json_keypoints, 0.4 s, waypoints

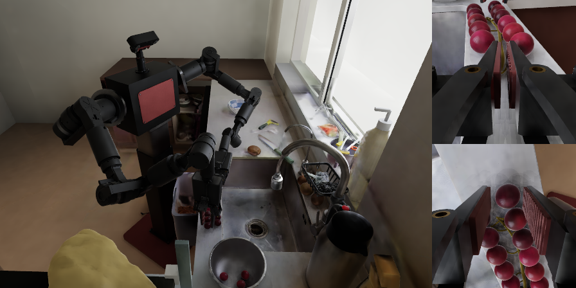R 547 -319 39, -1 0 -100, -96 -27 1, 30. L 469 -172 16, 36 -89 -28, -93 -38 0, 5. Camera 929 -826 824, -46 68 -57, 83 56 0
{"right": {"points": [547.6, -318.6, 158.9, 570.8, -312.2, 38.6, 522.2, -325.9, 39.2]}, "left": {"points": [425.7, -65.3, 49.9, 458.0, -176.6, 16.5, 480.7, -167.3, 16.5]}}

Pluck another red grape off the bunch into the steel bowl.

{"right": {"points": [547.1, -318.9, 141.9, 568.6, -313.1, 21.7, 523.6, -325.7, 22.1]}, "left": {"points": [425.7, -65.2, 49.8, 460.3, -175.7, 16.4, 478.8, -168.1, 16.5]}}
